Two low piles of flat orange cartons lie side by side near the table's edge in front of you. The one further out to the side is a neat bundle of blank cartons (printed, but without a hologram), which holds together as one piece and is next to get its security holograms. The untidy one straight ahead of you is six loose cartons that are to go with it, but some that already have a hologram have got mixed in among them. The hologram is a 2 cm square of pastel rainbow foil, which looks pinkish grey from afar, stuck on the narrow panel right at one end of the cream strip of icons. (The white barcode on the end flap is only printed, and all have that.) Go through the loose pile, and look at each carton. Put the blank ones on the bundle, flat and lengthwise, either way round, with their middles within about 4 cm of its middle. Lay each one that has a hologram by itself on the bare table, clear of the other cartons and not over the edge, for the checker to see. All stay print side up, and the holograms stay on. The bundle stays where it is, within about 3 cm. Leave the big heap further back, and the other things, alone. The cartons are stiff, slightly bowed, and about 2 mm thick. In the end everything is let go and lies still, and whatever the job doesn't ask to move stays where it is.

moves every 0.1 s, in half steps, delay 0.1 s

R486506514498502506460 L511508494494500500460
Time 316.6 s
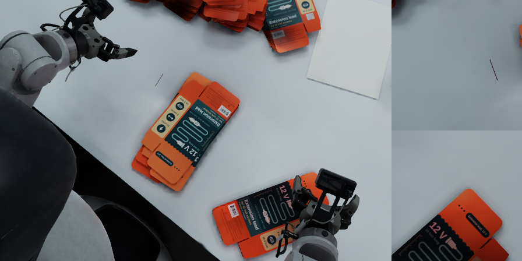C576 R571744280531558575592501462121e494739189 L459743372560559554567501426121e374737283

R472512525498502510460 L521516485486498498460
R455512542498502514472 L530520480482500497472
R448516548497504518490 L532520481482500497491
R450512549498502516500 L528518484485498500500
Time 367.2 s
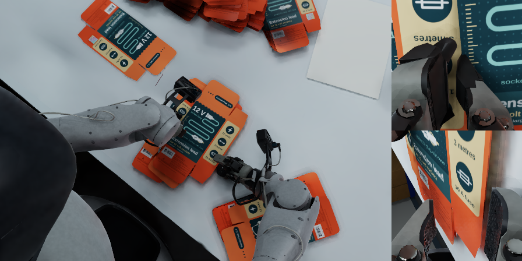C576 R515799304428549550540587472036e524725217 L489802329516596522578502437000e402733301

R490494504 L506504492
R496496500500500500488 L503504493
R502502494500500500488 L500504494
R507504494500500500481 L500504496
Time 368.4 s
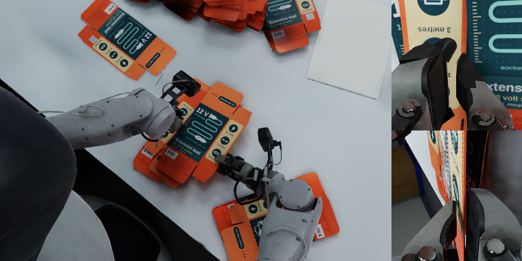C576 R514794304426544551535590474006e526724215 L490795329522596518578495437000e400734301

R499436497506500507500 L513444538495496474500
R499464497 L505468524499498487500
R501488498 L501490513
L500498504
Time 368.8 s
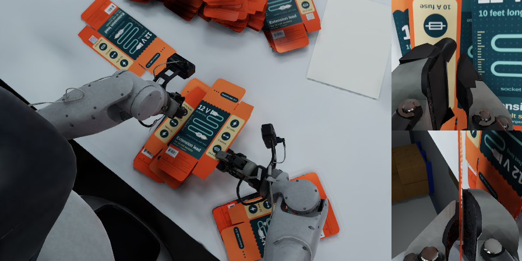C576 R514781305424538553531592478002e529723209 L493784335537592516577479440000e395734301

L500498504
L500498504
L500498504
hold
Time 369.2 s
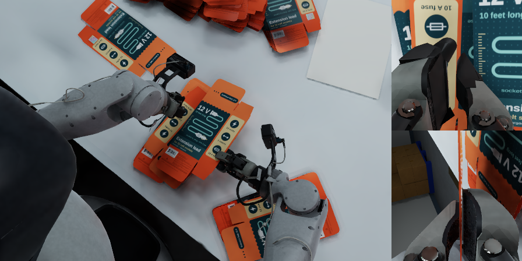C576 R514781304424538553531592478002e529723208 L493784336537591516577479440000e395734301

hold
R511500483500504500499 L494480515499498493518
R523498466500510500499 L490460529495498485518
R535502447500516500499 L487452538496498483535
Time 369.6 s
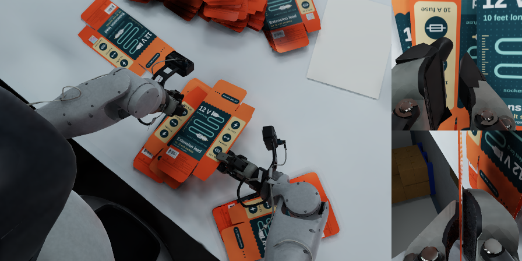C576 R514781304424538554531593478002e529722207 L493783336539591516577477440004e394734301

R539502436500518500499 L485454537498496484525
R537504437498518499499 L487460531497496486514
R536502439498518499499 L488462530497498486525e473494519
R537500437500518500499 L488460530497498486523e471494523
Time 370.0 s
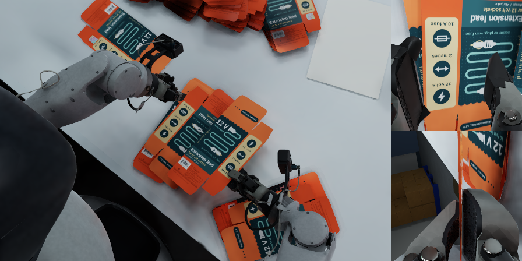C576 R522780292433537564527593474002e530719191 L491773343550585513574465442044e389734302

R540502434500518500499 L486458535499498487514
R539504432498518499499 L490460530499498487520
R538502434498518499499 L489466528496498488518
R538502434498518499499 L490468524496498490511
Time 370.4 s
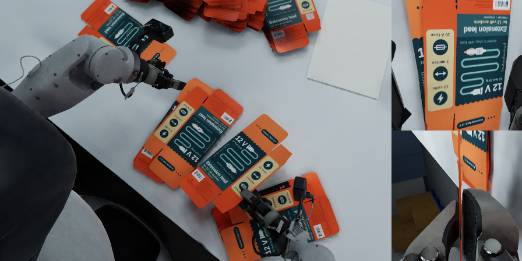C576 R530780279442537573523593471002e530714178 L489765349558580512571457444073e385734305

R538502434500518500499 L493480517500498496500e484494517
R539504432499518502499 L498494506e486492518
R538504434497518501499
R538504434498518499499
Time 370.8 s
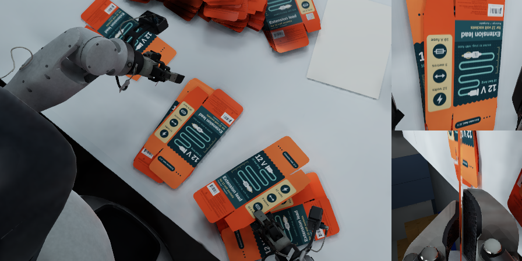C576 R538779267452536580518593469002e530707169 L487762352561579512570454445079e383733307

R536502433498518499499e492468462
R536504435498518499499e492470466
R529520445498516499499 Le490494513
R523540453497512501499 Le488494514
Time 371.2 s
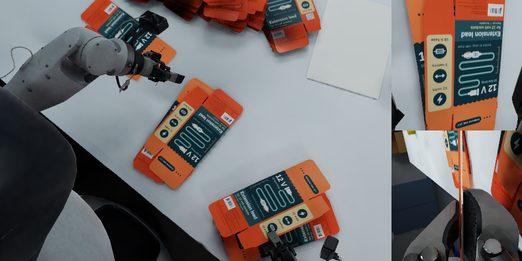C576 R546780255463536586514593467002e529702163 L488761352561578512570454445079e382733308

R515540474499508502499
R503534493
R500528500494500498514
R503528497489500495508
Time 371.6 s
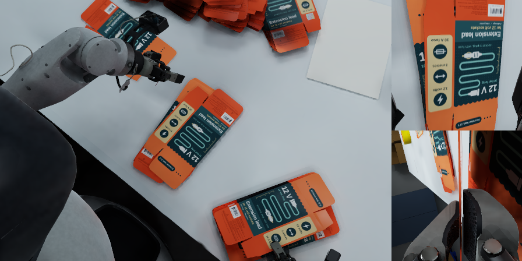C576 R548787250466537587512593465003e527704163 L487761352561579512570455445079e382732309

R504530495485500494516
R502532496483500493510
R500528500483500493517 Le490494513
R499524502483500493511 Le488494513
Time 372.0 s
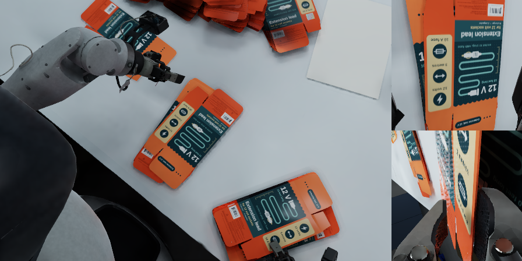C576 R549793249469548582516588455021e527704163 L488761352561578512570454445079e381732310

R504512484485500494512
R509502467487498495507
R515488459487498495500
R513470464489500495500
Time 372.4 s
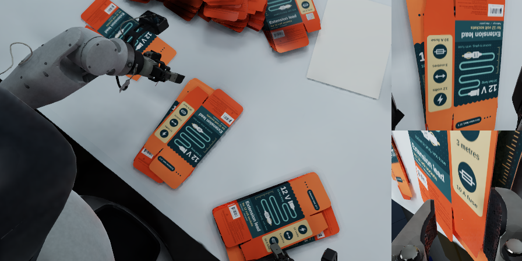C576 R550795245471557576519582446034e529699162 L487761352561579512570455445079e380731311

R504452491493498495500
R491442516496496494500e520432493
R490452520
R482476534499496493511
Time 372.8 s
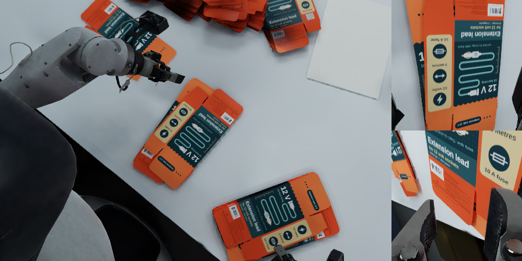C576 R551785245473561574522579443035e533688160 L488761352561579512570454445079e380731311

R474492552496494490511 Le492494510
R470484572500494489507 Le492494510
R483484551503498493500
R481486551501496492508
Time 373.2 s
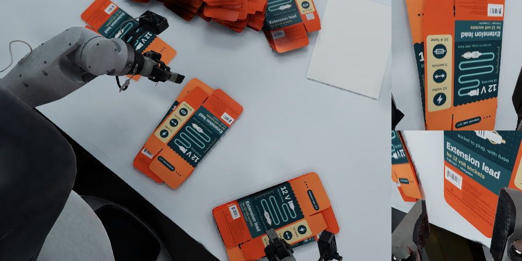C576 R546783255474565572529576442045e533688160 L487761352561579512570454445079e380730312

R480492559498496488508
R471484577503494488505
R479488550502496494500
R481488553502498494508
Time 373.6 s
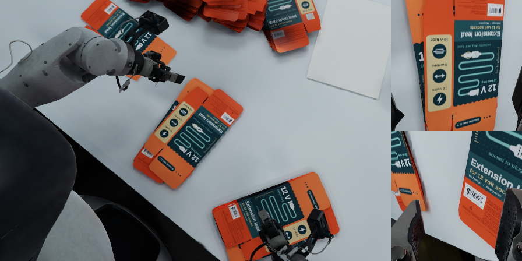C576 R542781265477568570537572442053e532693162 L488761352561579512570454445079e380730312

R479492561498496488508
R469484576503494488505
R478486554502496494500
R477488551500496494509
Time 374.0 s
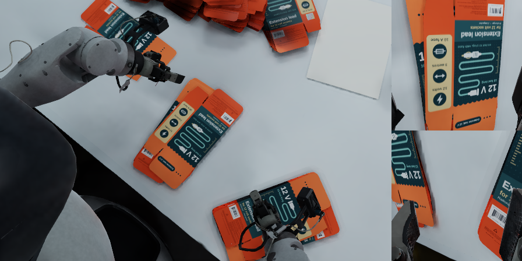C576 R538780276481570568543569442060e531701165 L488761352561579512570454445079e379730313

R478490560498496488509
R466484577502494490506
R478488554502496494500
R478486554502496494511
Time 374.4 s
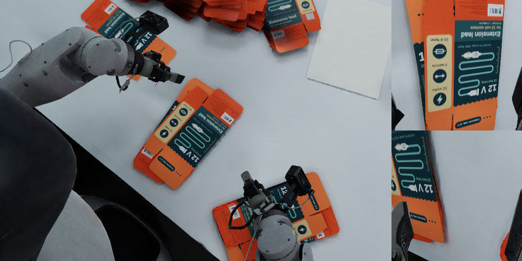C576 R534778287484573567550564442069e531709172 L488761352561579512570454445079e379730313

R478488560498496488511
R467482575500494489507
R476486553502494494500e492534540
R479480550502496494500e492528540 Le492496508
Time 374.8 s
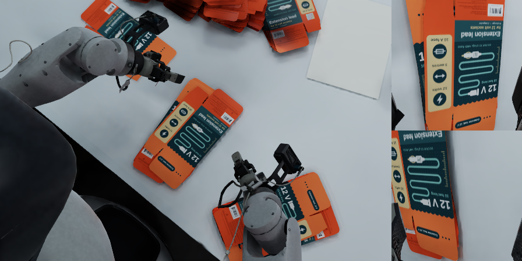C576 R530776298487575565556560443079e530715180 L488761352561579512570454445079e379730313

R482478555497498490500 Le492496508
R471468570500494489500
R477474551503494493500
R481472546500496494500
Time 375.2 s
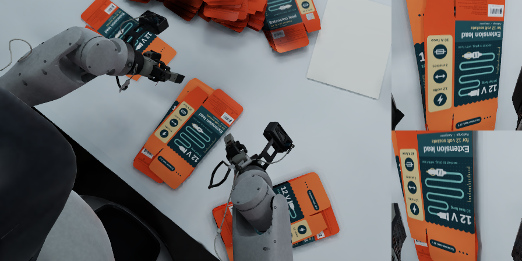C576 R527773307490576564560556443079e530719189 L487761352561579512570455445079e379730313

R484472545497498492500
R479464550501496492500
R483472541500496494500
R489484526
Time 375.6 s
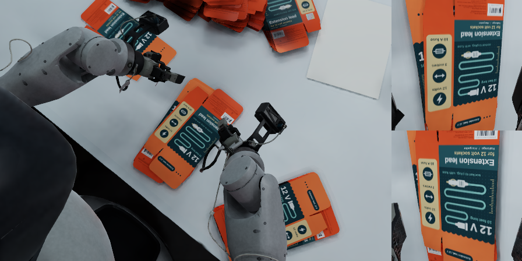C576 R523766316493577563565552444079e531720198 L488761352561579512570454445079e379730313

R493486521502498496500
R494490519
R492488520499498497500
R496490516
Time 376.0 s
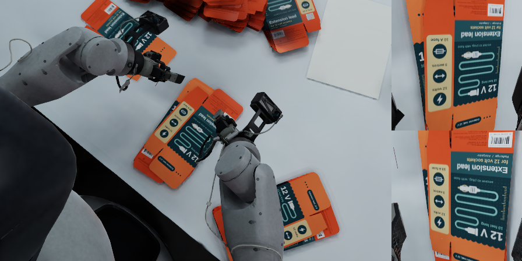C576 R521763321494577563567550445079e531720203 L488761352561579512570454445079e379730314

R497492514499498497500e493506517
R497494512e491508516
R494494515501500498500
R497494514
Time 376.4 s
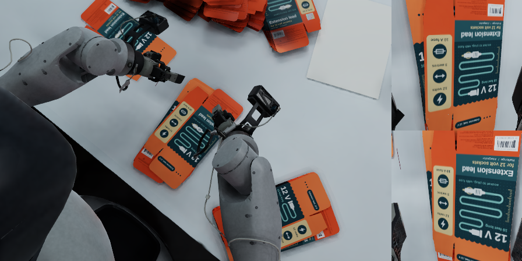C576 R520762323495578563568549445079e531721206 L488761352561579512570454445079e379730314

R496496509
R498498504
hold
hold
